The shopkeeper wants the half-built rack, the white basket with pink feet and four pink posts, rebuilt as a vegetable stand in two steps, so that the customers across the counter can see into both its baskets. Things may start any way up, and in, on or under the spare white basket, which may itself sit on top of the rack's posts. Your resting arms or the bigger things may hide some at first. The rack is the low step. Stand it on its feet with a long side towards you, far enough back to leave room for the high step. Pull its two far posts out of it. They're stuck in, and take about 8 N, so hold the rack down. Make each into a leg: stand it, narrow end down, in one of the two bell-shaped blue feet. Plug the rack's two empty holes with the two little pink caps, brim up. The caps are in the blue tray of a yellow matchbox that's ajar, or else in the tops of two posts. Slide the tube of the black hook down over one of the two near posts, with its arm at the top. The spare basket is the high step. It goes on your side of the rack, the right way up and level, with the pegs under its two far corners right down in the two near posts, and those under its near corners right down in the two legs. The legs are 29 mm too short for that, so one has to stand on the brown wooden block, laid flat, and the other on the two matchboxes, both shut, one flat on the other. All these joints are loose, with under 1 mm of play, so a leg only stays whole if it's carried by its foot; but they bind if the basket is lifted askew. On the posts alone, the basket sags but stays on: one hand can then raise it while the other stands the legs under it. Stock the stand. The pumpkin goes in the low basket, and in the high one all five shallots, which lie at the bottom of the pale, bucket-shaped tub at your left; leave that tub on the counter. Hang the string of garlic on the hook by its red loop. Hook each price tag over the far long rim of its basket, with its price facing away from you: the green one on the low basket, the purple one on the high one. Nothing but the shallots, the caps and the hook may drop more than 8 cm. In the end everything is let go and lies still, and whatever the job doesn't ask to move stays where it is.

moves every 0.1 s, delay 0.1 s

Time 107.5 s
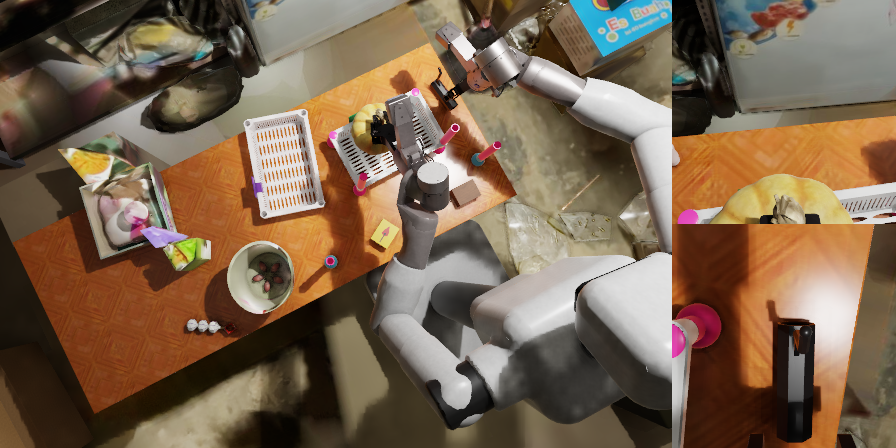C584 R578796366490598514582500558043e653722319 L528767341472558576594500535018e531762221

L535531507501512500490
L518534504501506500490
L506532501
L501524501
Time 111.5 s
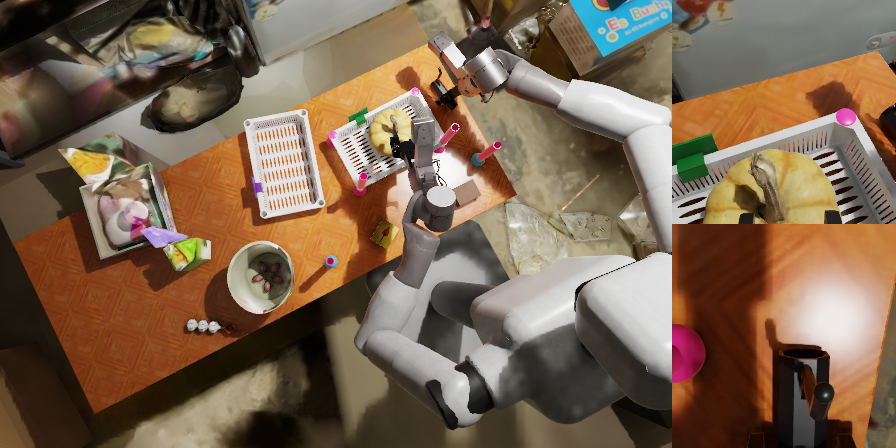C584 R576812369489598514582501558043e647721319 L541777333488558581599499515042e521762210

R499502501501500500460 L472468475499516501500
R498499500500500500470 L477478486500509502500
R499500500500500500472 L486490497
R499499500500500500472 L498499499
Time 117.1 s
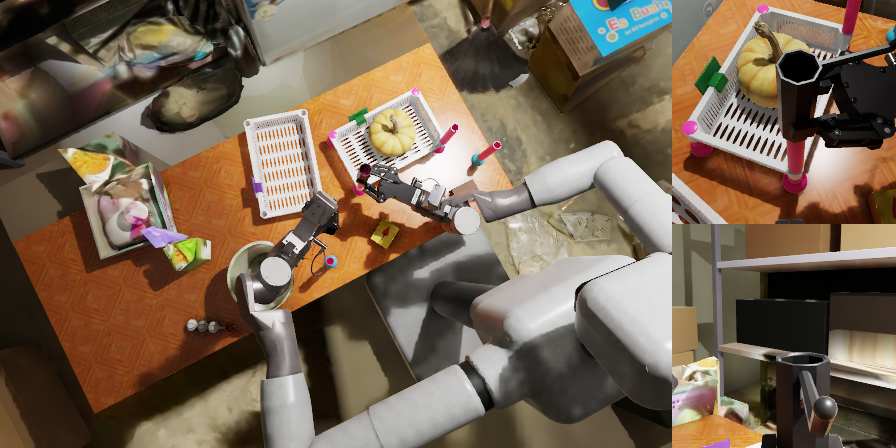C584 R513763306409483538539500592028e642744304 L500758288549561562578501438000e484702167

R501498503
R501498502
R501499502
R501499502
R501499502
R501499502
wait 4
R500514501
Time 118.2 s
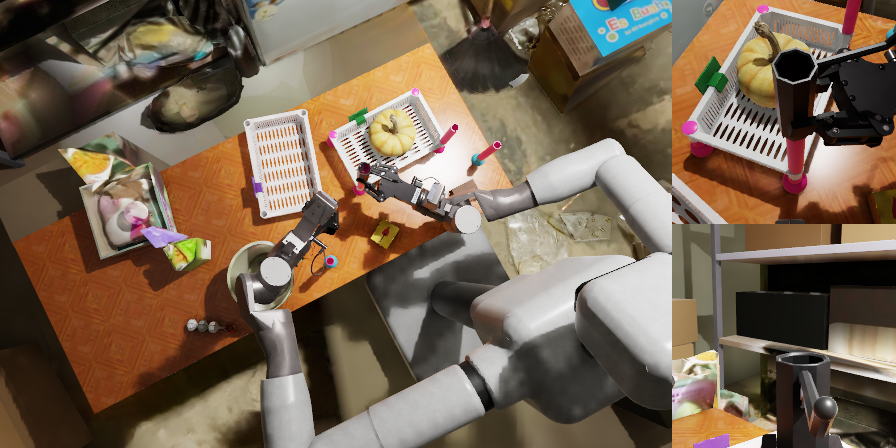C584 R513762306409484538539500592028e643744305 L500758288549561562578501438000e484702167

R500528501
R500539499
R500540498
R500539497
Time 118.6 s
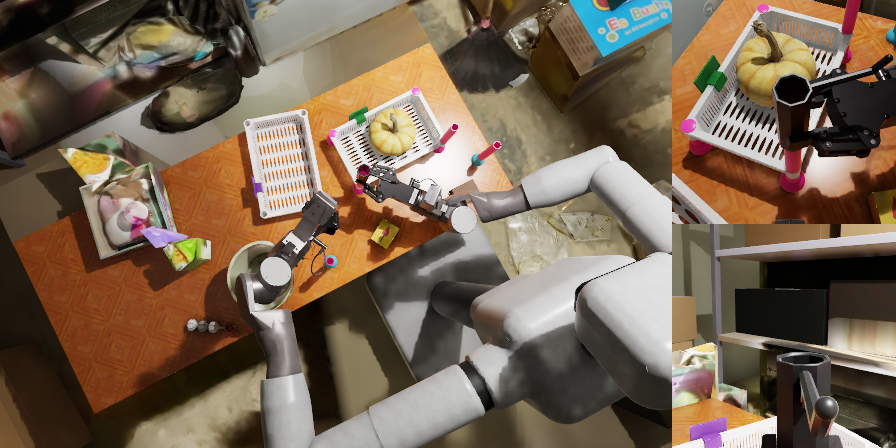C584 R513772307409483538539500592028e641747301 L500758288549561562578501438000e484702167

R501539497
R500524497499500499514
R500510497500500499512
R499502498500500500510
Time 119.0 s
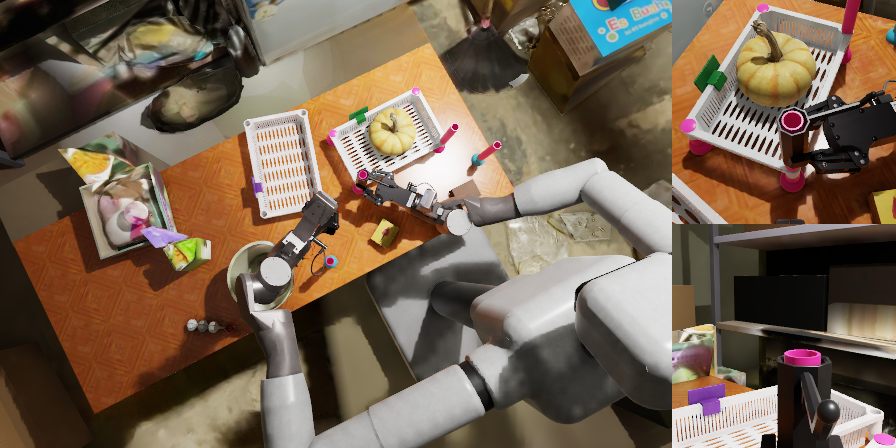C584 R514783307409484539539500592034e638750296 L500758288549561562578501438000e484702167

R499502498
R499501497
R500501497
R500501497
R500502498
R500502498
R500502498
R500502498
R500502498
R500502498
R500501498
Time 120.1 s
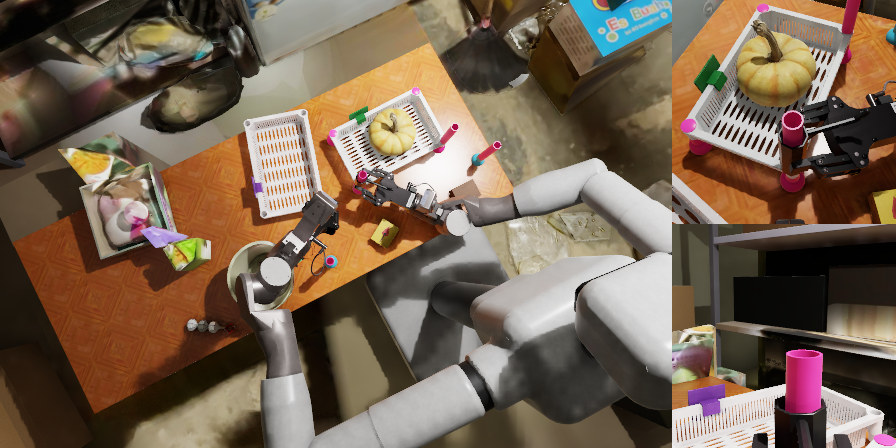C584 R514783307409484539539499592039e638751296 L500758288549561562578501438000e484702167

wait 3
R509501495 L488506489497501503530
R519501491 L476512478494501507530
R529502496498498496461 L460521462489502512522
R533502501497497494461 L452526452486504514505
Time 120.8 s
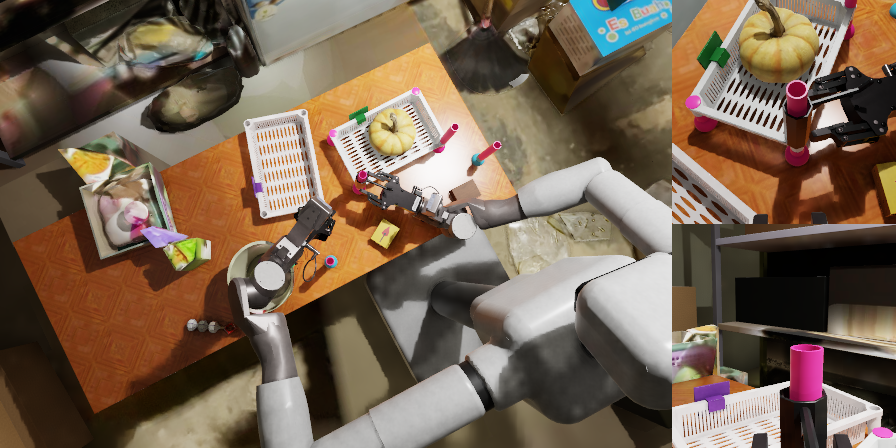C584 R518783304409485538538500592032e642750298 L493760282546568558577503436027e484696167

R530498512498496492474 L446528448486503515500
R524498516497495490494 L447528449486503515500e504467504
R514486516498497494500 L447528447485503515500
R506479509500498497500 L448527448486503515500
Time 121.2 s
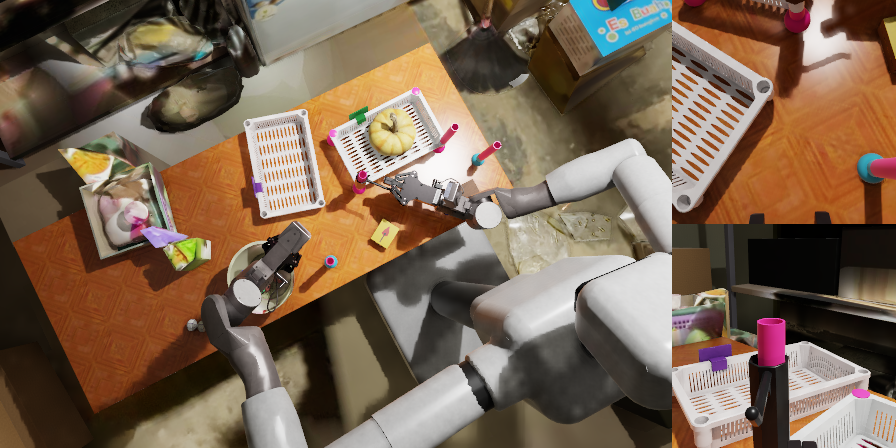C584 R529784307406498533533500594000e654744306 L472771262531585541572507431030e486682167

R496482492500499497500 L459521458489503511500
R492487482499500496500 L470516468492502508500
R486492471498502497500 L485509483495501504500
R482495469498504497500 L495503493
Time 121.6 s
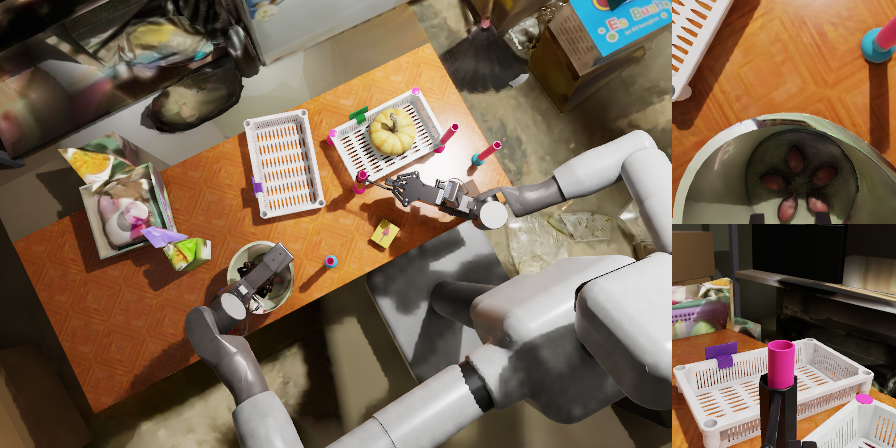C584 R528779304406505533533499594000e655741308 L457778248519594528568508427030e486678169

R475497469498506499500
R471497475499508501500
R466499484500508501500 L501501499
R463500492500509500500 L501501499e501505496
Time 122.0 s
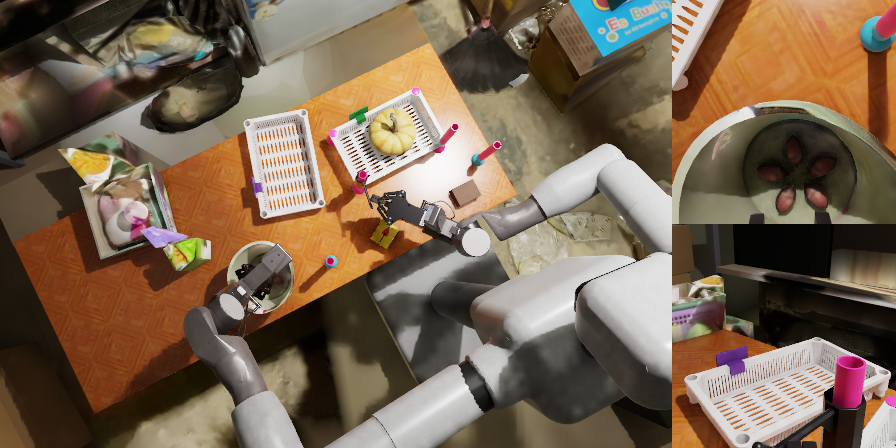C584 R518778294410507542542500591000e643746302 L456778247519594527568508427030e486678169

R464499505500509500500 Le501505496
R465498510499509501500
R480499510500506500500
R493499502e496504492 L501501498
